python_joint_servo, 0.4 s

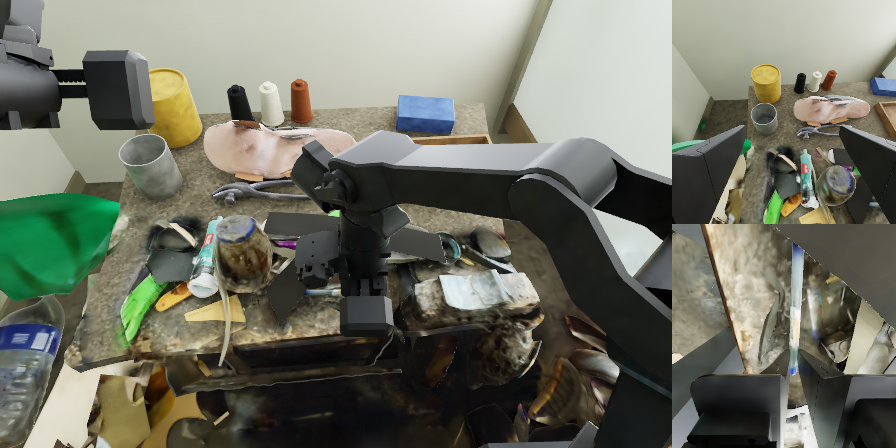R joints 39 110 74 -56 0 -50, 264 -41 22, -2 -2 -100, 100 -2 -2, 5. L joints 0 69 75 -45 1 0, 351 247 289, 78 -2 -63, -2 -100 1, 86. Camera 8 3 540, 59 -1 -81, -2 -100 0
right.servo_j([0.672, 1.927, 1.295, -0.969, 0.006, -0.873])
right.gripper.move(0.005)
left.servo_j([0.004, 1.205, 1.304, -0.778, 0.021, 0.004])
left.gripper.move(0.086)

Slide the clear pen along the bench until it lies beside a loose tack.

right.servo_j([0.643, 1.897, 1.255, -0.957, 0.007, -0.914])
right.gripper.move(0.000)
